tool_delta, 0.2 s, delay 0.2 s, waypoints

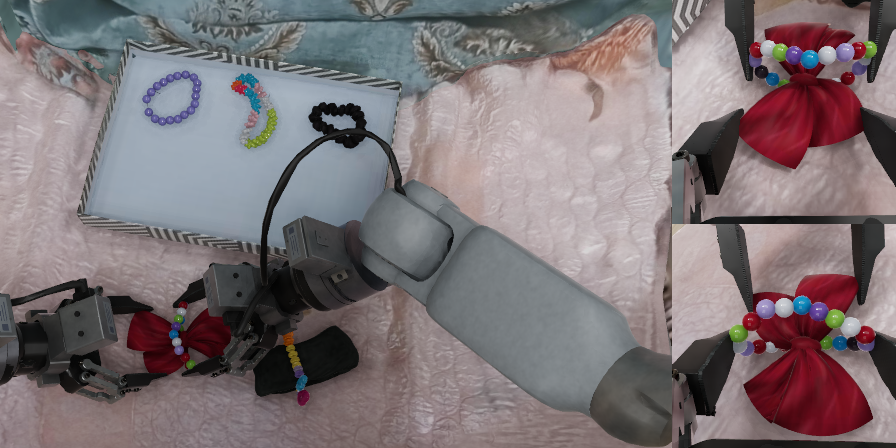R -165 1047 299, -80 56 -18, -19 5 98, 79. L -197 1050 296, 69 69 23, 28 4 -96, 76. Camera 1062, 0 92 38, 100 0 0

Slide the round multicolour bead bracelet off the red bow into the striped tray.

R499494490511486500460 L511498491493501506460
